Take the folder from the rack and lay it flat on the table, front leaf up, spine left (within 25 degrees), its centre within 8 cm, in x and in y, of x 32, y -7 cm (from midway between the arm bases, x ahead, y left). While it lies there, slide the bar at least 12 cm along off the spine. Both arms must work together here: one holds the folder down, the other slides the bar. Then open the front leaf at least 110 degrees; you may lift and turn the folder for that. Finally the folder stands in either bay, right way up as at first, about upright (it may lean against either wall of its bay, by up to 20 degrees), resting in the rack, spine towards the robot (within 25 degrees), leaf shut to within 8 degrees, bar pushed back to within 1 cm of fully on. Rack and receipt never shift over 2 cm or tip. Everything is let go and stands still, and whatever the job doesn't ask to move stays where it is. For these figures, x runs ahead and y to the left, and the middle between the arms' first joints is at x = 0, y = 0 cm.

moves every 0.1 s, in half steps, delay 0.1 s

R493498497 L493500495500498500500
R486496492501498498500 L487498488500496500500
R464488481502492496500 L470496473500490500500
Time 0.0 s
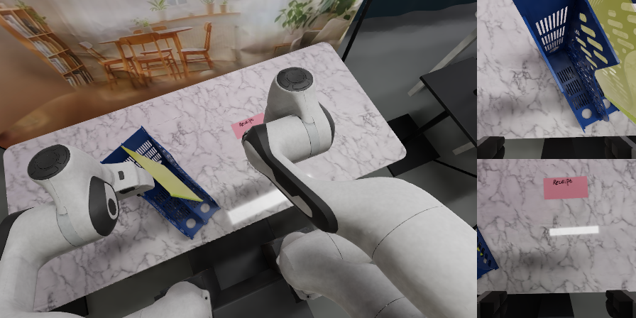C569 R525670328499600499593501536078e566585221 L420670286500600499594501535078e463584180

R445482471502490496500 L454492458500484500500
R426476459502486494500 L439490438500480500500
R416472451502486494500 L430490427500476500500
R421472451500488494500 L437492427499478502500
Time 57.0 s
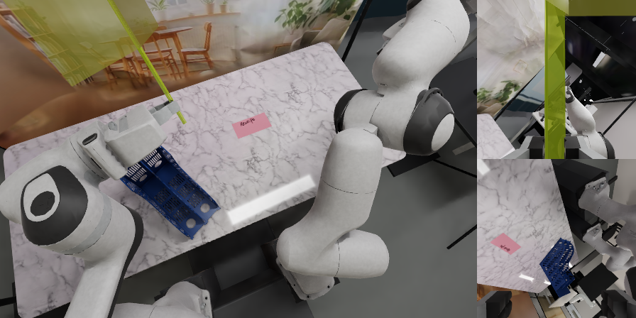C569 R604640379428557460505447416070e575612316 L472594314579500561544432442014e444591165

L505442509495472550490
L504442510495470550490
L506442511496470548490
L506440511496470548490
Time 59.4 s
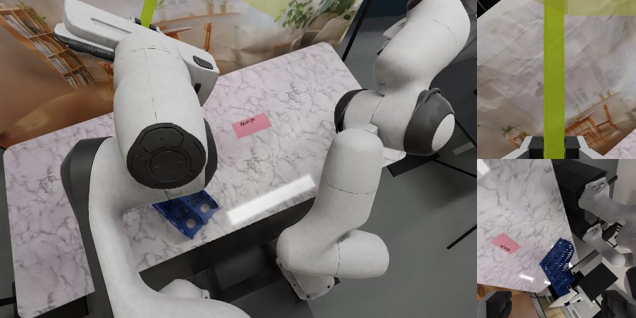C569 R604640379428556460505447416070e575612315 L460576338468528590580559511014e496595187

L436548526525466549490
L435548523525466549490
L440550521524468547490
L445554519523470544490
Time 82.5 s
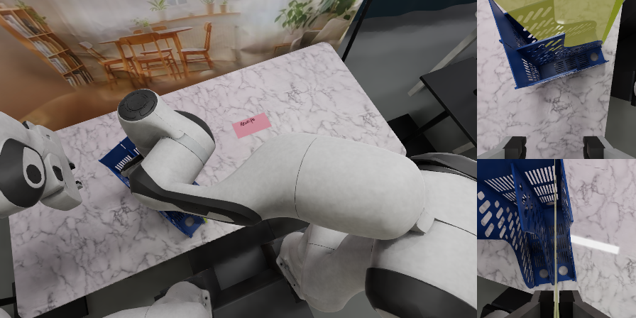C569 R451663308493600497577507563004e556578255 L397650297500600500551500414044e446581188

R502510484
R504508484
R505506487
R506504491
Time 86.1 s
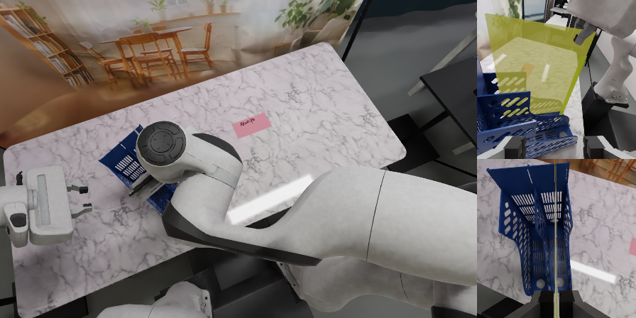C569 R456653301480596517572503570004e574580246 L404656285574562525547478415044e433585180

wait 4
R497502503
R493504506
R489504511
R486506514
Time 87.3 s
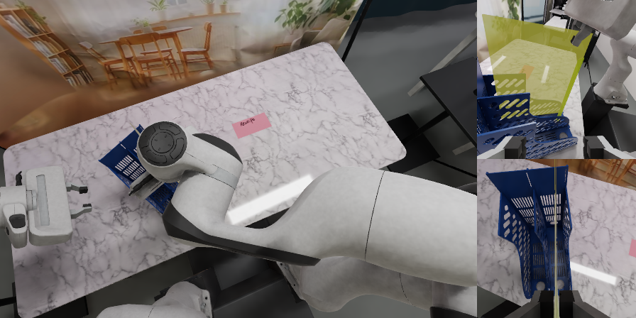C569 R456653302479596518572503569004e574580246 L404656285574562525547479414044e433585180

R482516517
R484516513
R484516513
R487518512
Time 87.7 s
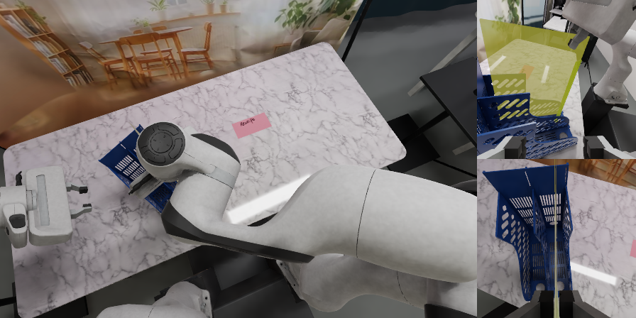C569 R455655303479596518572503569004e572580247 L404656285574562525547479414044e433585180

R489522511
R490522509
R492524510
R493526508
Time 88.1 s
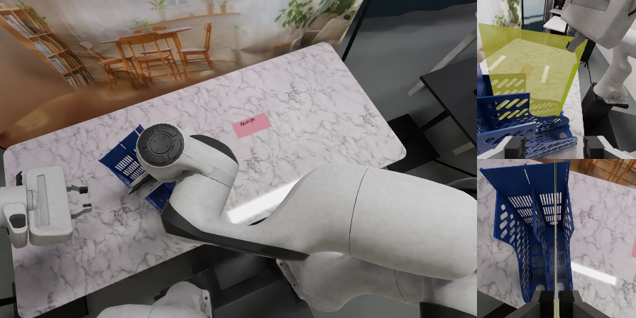C569 R454657303479596518572503569004e570579247 L404656285574562525547479414044e433585180

R493524508
R493526508
R493528508
R493528508
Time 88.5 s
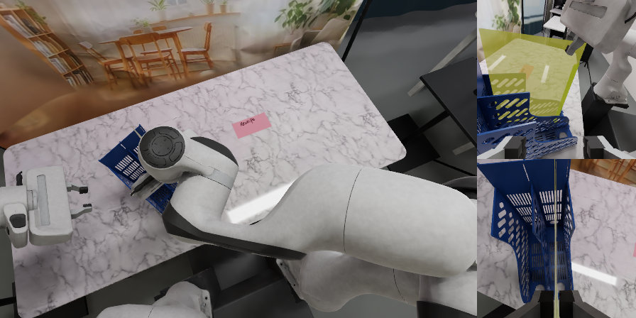C569 R454659303479596518572503569004e570579247 L404656285574562525547479414044e433585180

R493528508
R493528508
R493528508
R493528508
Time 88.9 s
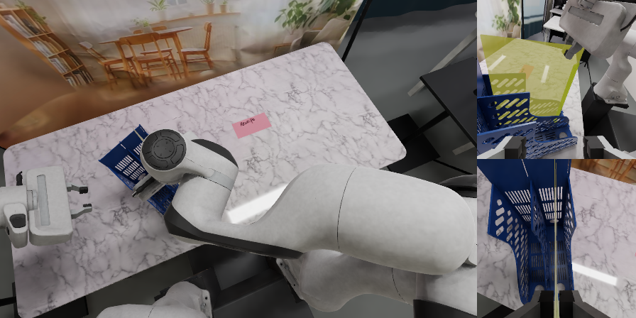C569 R454662303479596518572503569004e568579248 L404656285574562525547479414044e433585180

R493530508
R493528508
R493530508
R493530508
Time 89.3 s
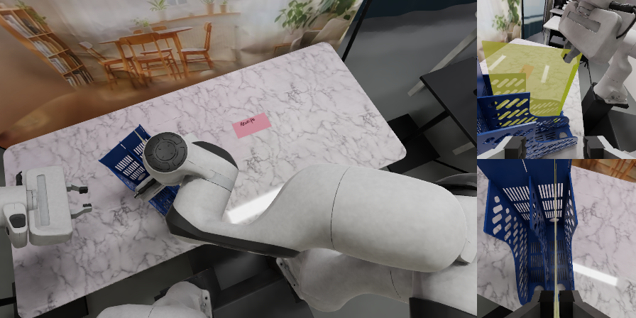C569 R454664303479596518572503570004e567579248 L404656285574562525547479414044e433585180

R494528509
R495526507
R495526507
R493526506
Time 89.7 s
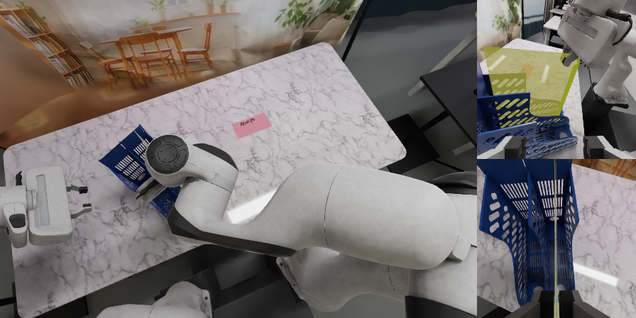C569 R454667303479596518572503570004e566578249 L404656285574562525547479414044e433585180

R493526506
R493526508
R493526508
R493526508
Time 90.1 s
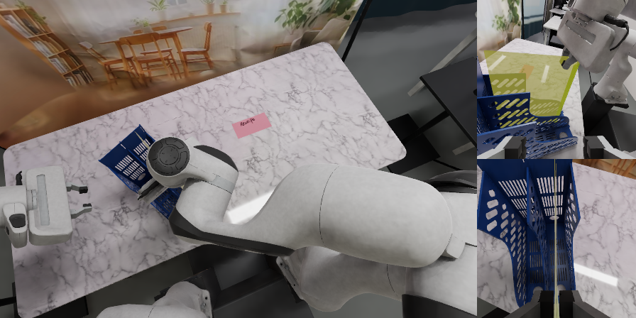C569 R454669303479596518572503570004e565578249 L404656285574562525547479414044e433585180

R493526506
R493524506
R495524507
R495522507
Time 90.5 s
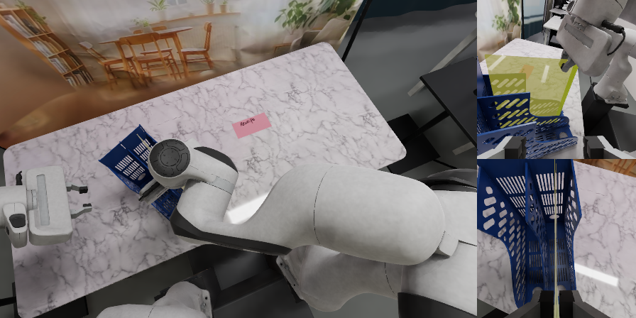C569 R454671303479596518572503570004e564578250 L404656285574562525547479414044e433585180

R495522507
R498518510496500500496
R502514516
R504512517495500502496
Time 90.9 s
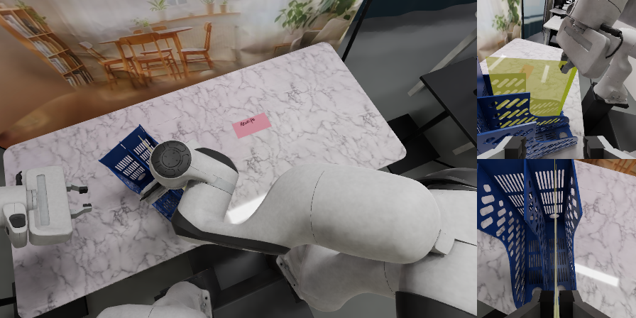C569 R454672303479596518572503570004e564578250 L404656285574562525547479414044e433585180

R508510518492500503496
R508510518491498505496
R507508514491498505496
R503508508492496503496
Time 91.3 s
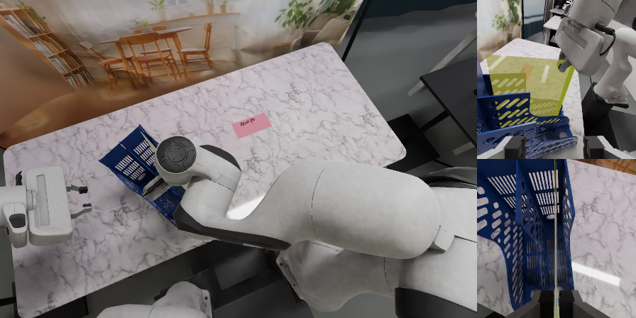C569 R455673306478596517573505569004e564578250 L404656285574562525547479414044e433585180

R499506502493496501496
R498504499495496502496
R498504499495496502496
R498504499495496502496
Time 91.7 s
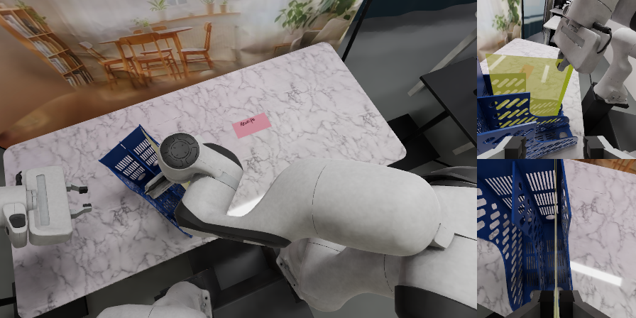C569 R456673307477596516573506569004e564578251 L404656285574562525547479414044e433585180

R499504497496498500496
R497504497
R497504497
R497504497
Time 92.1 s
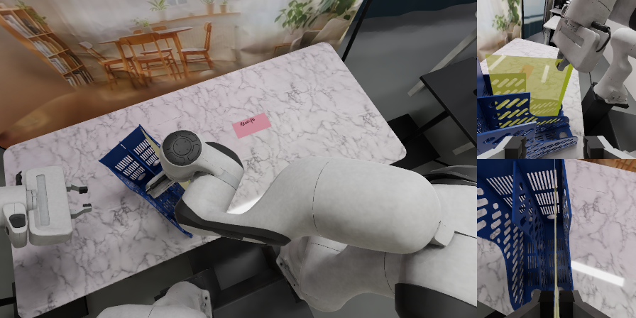C569 R456673307476596515572508569004e564578251 L404656285574562525547479414044e433585180

R499504497
R498504499
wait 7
R500504500498500499540
R500504500498500499540
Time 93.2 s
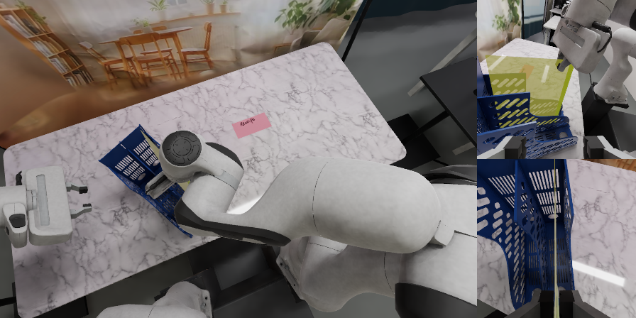C569 R455673307476596514572508569004e564578251 L404656285574562525547479414044e433585180

R500502500498500499538
R498496504500500500516
R498488504
R498486504
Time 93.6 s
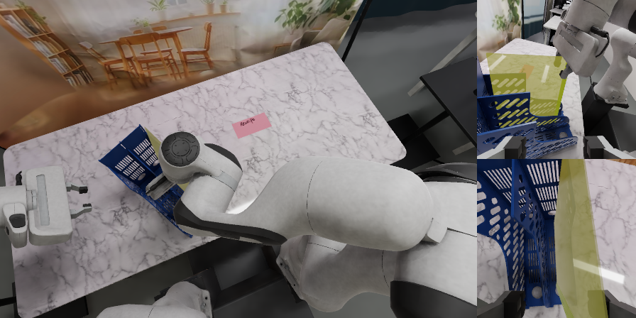C569 R455675306477596513572508569049e563578252 L404656285574562525547479414044e433585180

R498486504
R501488503
R502492501
R505484498
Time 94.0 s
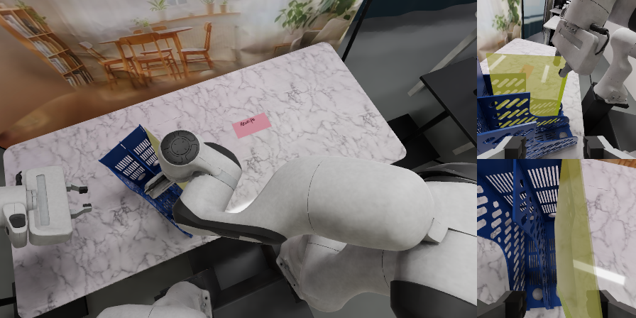C569 R455674307476596513572508569047e563578252 L404656285574562525547479414044e433585180

R509476495
R516448493
R520424489
R522404487
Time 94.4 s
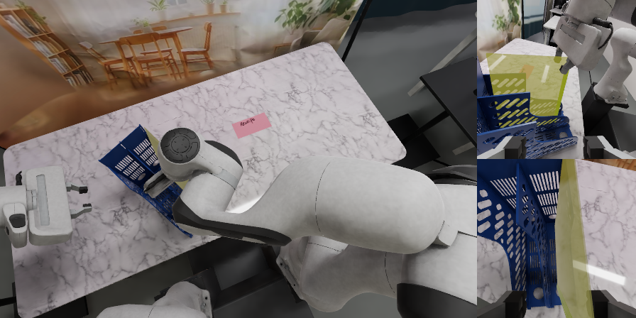C569 R455671307476596513572508569047e566578251 L404656285574562525547479414044e433585180

R521394485
R519412486
R512432487
R506464490
